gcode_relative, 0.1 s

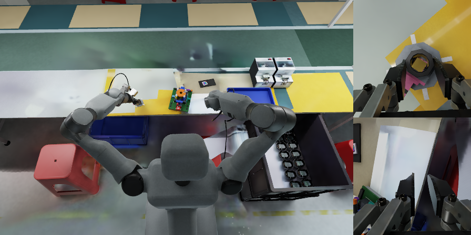R 508 -241 172, 41 -15 -90, -90 -24 -37, 20. L 616 293 72, 40 -27 -87, -56 -83 0, 33. Camera -160 26 1257, 47 -1 -88, -2 -100 0

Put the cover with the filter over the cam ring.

T1 G91 G1 X0.0 Y0.0 Z0.0 A0.0 B0.0 C0.0 S19.5
T2 G91 G1 X3.8 Y-17.0 Z12.7 A-0.1 B-0.3 C-0.6 S17.5
